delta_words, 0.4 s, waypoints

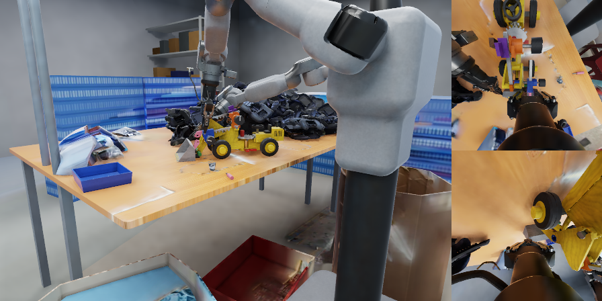R -162 242 1216, -69 57 -45, 38 -24 -89, 0. L -81 182 1105, -14 99 -2, 24 1 -97, 20. Camera 295, 0 23 97, 100 0 0

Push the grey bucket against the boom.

R right 0 tipaway 0 L left 1 away 11 tipaway 0 close 20
